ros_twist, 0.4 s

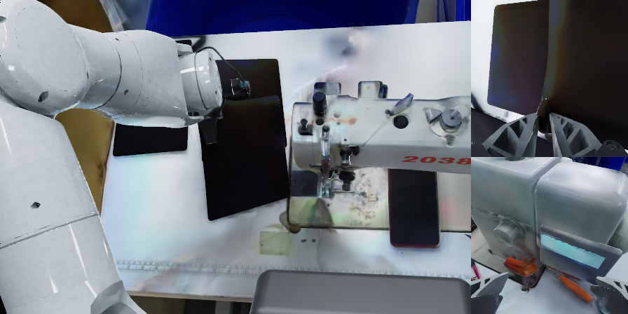R 259 -403 168, 75 32 -58, 40 -92 2, 79. L 506 263 62, 41 8 -91, -89 -18 -41, 9. Camera 3 -1 941, 40 21 -89, 10 -98 -19

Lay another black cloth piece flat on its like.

right_twist: {linear: {x: 0.000, y: 0.000, z: 0.000}, angular: {x: 0.00, y: 0.00, z: 0.00}}
right_gripper: {position: 0.079}
left_twist: {linear: {x: 0.191, y: 0.004, z: -0.052}, angular: {x: 0.01, y: 0.01, z: -0.13}}
left_gripper: {position: 0.000}
